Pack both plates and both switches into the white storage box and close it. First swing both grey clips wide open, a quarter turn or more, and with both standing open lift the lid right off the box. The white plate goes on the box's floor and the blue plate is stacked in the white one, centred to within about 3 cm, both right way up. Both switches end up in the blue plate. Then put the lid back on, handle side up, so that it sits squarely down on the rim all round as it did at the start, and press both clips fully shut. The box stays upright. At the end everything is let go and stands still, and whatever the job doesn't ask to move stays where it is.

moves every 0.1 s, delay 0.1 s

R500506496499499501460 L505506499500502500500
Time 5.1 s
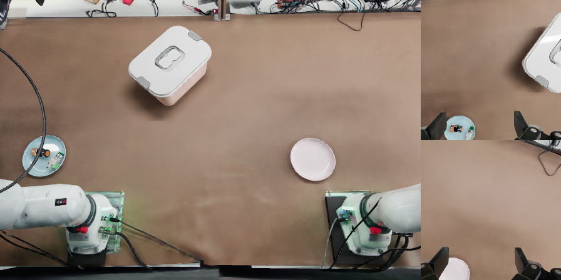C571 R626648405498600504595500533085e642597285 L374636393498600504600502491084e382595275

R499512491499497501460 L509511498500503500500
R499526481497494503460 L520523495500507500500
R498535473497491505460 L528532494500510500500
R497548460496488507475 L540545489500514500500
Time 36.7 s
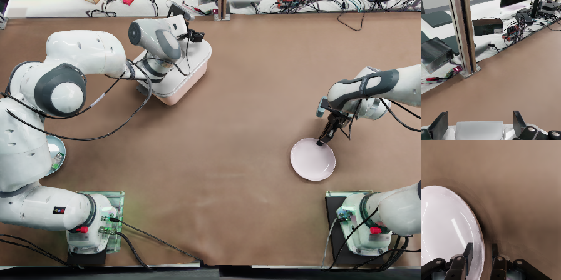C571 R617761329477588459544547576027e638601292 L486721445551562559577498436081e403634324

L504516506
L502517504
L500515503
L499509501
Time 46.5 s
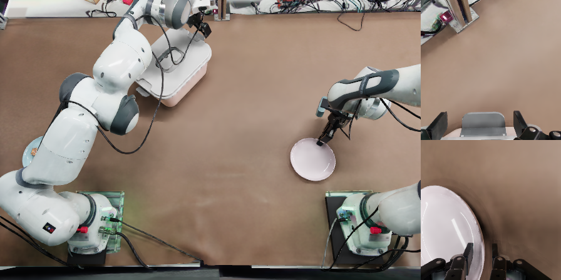C571 R617761329477588459544547576027e638601292 L488728448518596521577499436083e424658325

L499474498508500494460
L499467494509500492460
L497469489507500492462
L495475486505499493479
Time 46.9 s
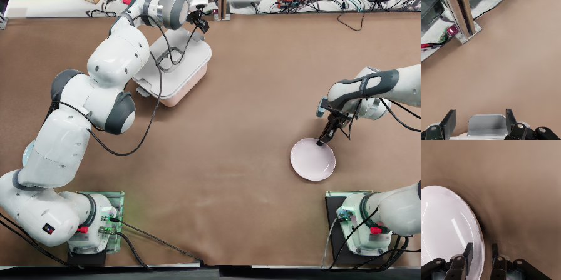C571 R617761329477588459544547576027e638601292 L488721450522593529576502435057e425648322

L488482480504499493495
L483487476504498493500
L473489465505498492500
L464487455506498491500
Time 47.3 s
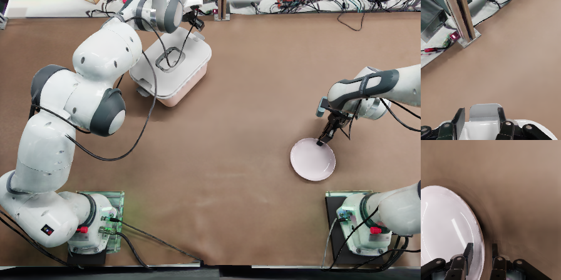C571 R617761329477588459544547576027e638601292 L485716445526591533575502434044e423634315

L454484443508498490500
L446482435508497489500
L445482435508497490500
L446484439507497491500
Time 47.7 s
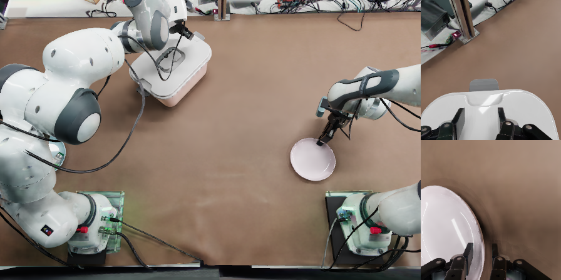C571 R617761329477588459544547576027e638601292 L475713431533586539575502433044e416617304

L453493453507496492500
L460502466506496493500
L470514483505495495500
L478524496503494497500
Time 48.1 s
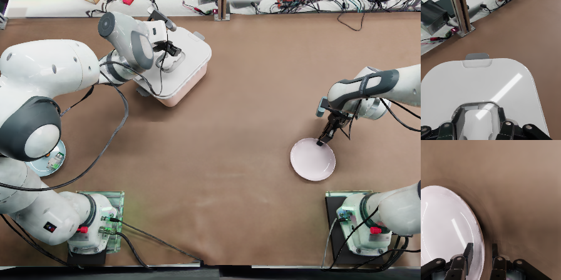C571 R617761329477588459544547576027e638601292 L463714412540581543573500432044e405605293

L484522507502494497500
L489518514502494497500
L491512519502494498500
L491507522502493498500
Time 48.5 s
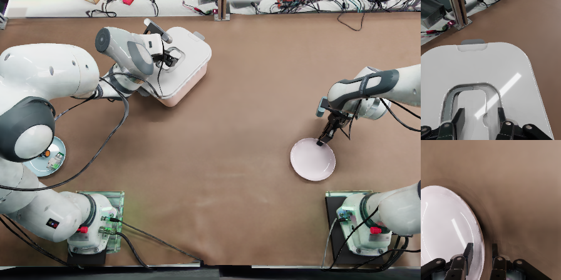C571 R617761329477588459544547576027e638601292 L462719408541580543573500431044e404604293

L492504523502493498500
L492502523502493498500
L492502523502493498500
L492502523502493497500
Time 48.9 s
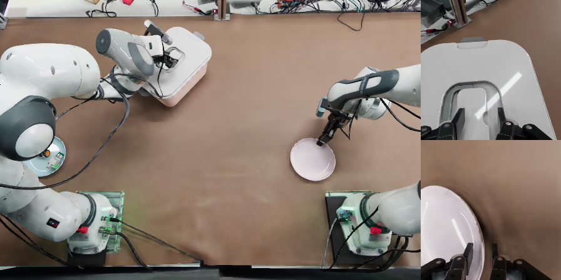C571 R617761329477588459544547576027e638601292 L461720409540580544573501431044e404605294

L495502521501494498500
L498502516501496498500
L501501511501497499500
L502499505
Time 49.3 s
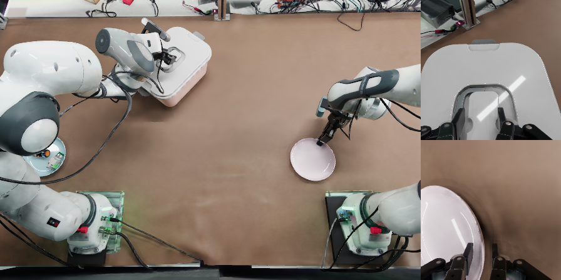C571 R617761329477588459544547576027e638601292 L459721414539579547577500436044e404607297

L502498500
L501497497
L500497496
L499498496
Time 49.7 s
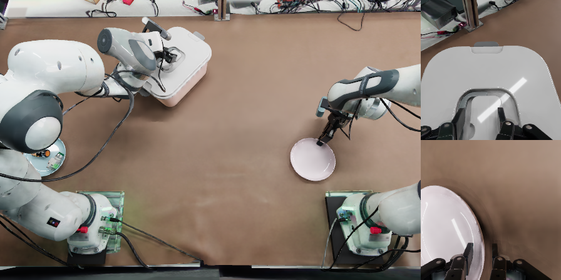C571 R617761329477588459544547576027e638601292 L460721415539579548577500436044e405607298

L499498496
L499498496
L499498496
L499498496
L499498496
L499498496
L499498496
L499498497
L500498497
L500499498
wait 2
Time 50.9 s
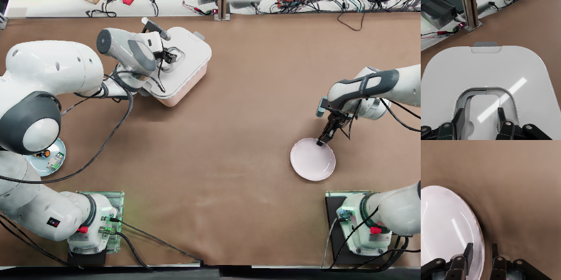C571 R617761329477588459544547576027e638601292 L459720414539579548577500436044e405607297

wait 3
L499501497
L499500492
L499500492
L500499493
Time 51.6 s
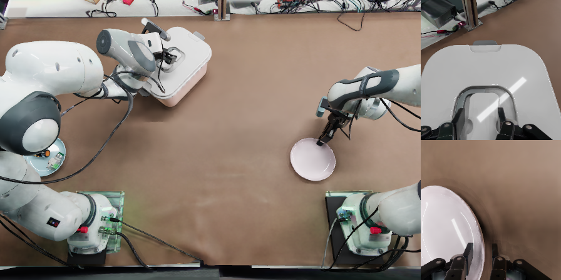C571 R617761329477588459544547576027e638601292 L459721413539579547577500436044e405607297

L500498496
L500498498
hold
hold
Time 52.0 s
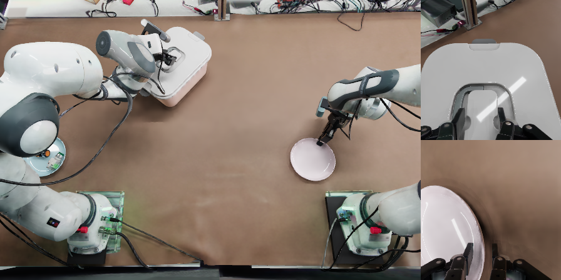C571 R617761329477588459544547576027e638601292 L459720412539579547577500436044e404606296

hold
hold
hold
hold
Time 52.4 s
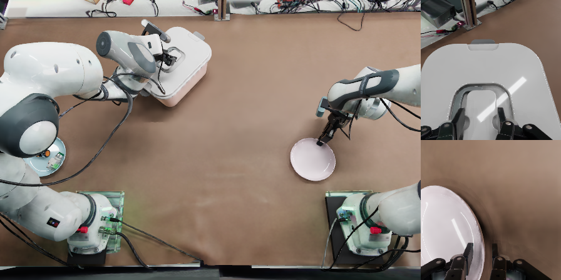C571 R617761329477588459544547576027e638601292 L459720412539579548577500436044e404606296

L500504501
L500508502
L500512502
L500514503
L500513504
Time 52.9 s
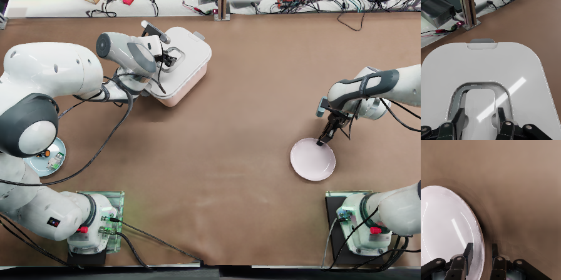C571 R617761329477588459544547576027e638601292 L459721411540579548577500436044e404606296

L500512506
L501511507
L501511507
L501511507
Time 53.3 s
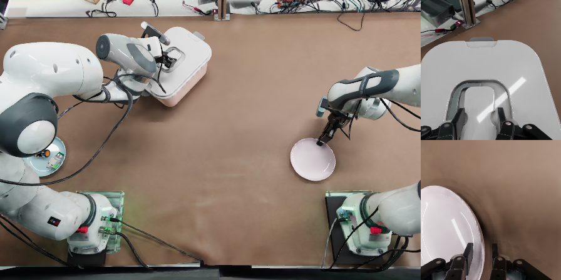C571 R617761329477588459544547576027e638601292 L459721410540578548577500436044e404606296

L501510507
L501509508
L502506508
L502504507
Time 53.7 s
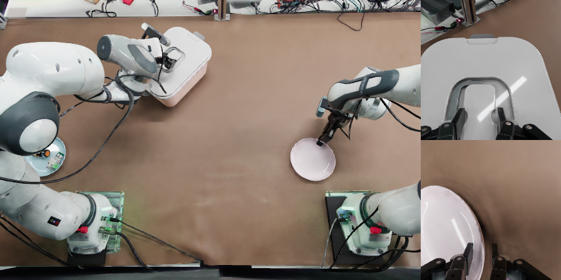C571 R617761329477588459544547576027e638601292 L459723410539579547577500436044e404607297

L502502505
L501499503
L501497501
hold
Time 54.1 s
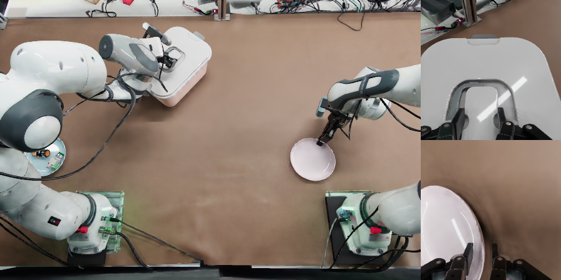C571 R617761329477588459544547576027e638601292 L459724412539579547577500436044e405608299

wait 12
L500499499499501500495
L500498499499501500495
L500498499499501500490
L499499498499500499494
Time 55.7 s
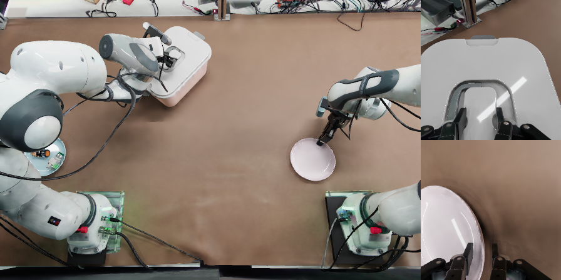C571 R617761329477588459544547576027e638601292 L460724412539579548577501436040e405608299

L500499498499500499480
L501499497499500499486
L501499497499500499487
L501499497499500499487
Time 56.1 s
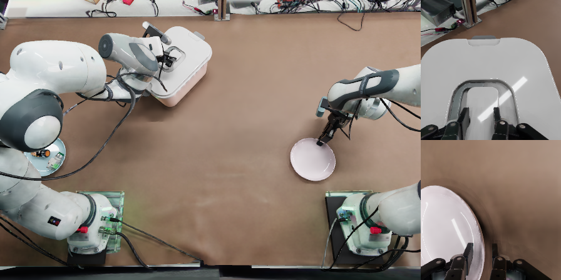C571 R617761329477588459544547576027e638601292 L459724413539579548577501436032e405608299

L501492497499500499487
L501486497
L496475497
L491466497
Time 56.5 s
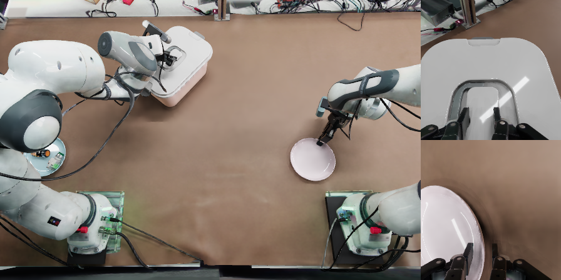C571 R617761329477588459544547576027e638601292 L460722413540579546577499436032e404607297

L477467495
L465473494
L446484492
L432492492
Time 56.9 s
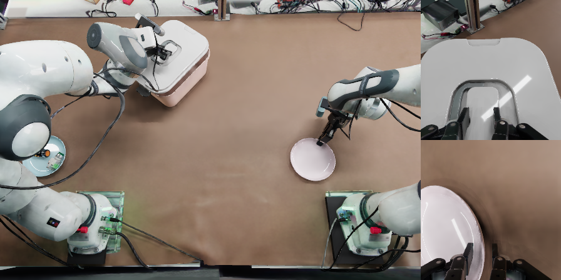C571 R617761329477588459544547576027e638601292 L454714413540579547577498436032e401603292

L419497493501503502490
L413497494502503501490
L411495494503503500490
L413494494503502499490
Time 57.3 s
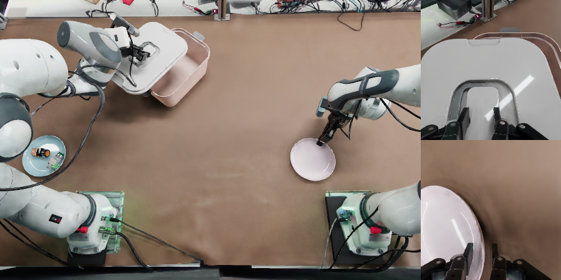C571 R617761329477588459544547576027e638601292 L430715412539580545577498436032e394600288

L415493495503502499490
L416493496504502499490
L419494497504502500490
L422495498504502500490
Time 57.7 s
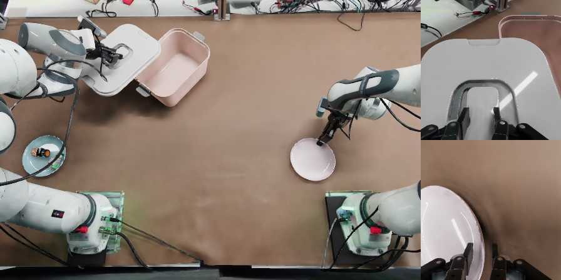C571 R617761329477588459544547576027e638601292 L400715410540580544576497435032e386598286

L432497499504502501490
L440498501504503501490
L451505503504503502490
L459511505504504502490
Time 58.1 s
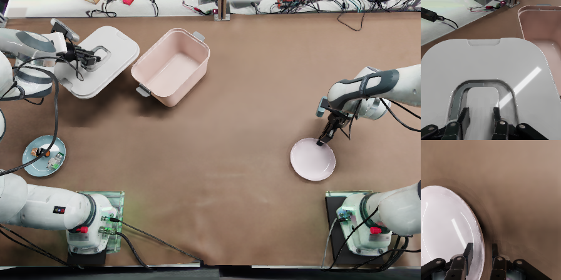C571 R617761329477588459544547576027e638601292 L382715407542579545576496436032e382598285

L460529508503503503490
L458547510503503503490
L455565513503502503490
L453577516503502502490
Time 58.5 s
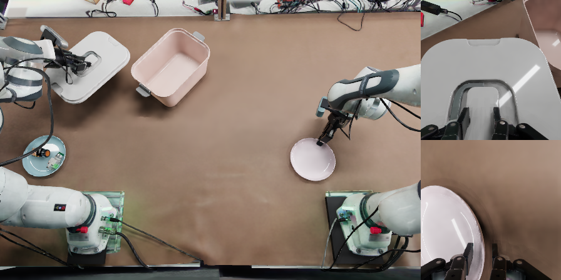C571 R617761329477588459544547576027e638601292 L371722404542579544575496434032e379600289

L456578519503501502490e480540564
L460574520503501502490e478542560
L471563521504500502490
L481553521505500501490
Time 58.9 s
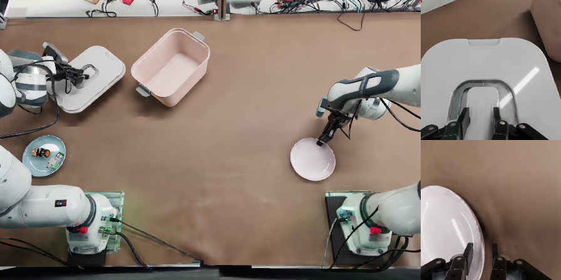C571 R617761329477588459544547576027e638601292 L359743403542580542574496433032e375608303

L490539520505500501490
L495529518505501501490
L496521517505500501490
L496518515505500501490
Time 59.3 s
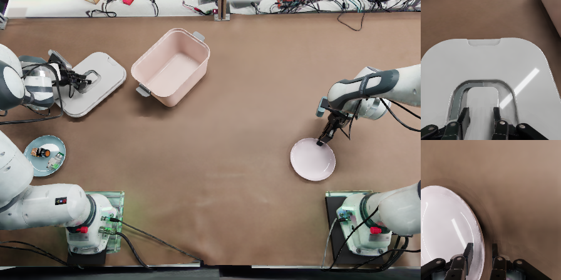C571 R617761329477588459544547576027e638601292 L357754405542580542574496433032e373615311

L495516514505500501490
L494516513505500501490
L494514513505500501490
L494512513504500501490
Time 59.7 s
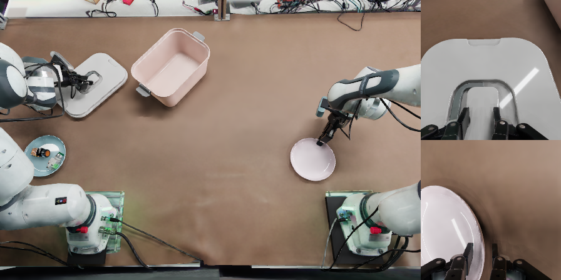C571 R617761329477588459544547576027e638601292 L357756405543580542574496433032e372616313

L495509512504500501490
L495508512504500501490
L496508512504499501490
L496508511504499501490
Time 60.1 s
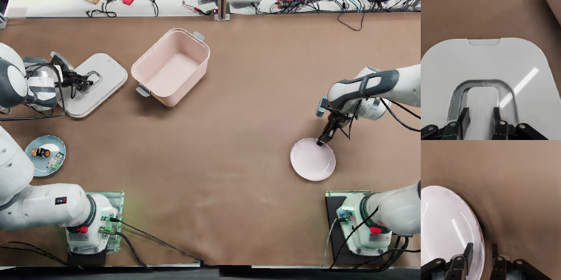C571 R617761329477588459544547576027e638601292 L357757406543580542574496433032e372617313

L496508510504500502490
L495507507503500502490
L496505504
L497502502
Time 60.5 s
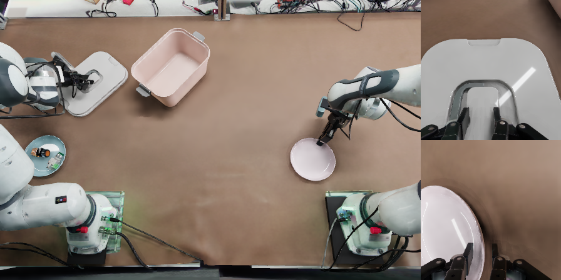C571 R617761329477588459544547576027e638601292 L356759408543578545574499433032e371619315

hold
hold
hold
hold
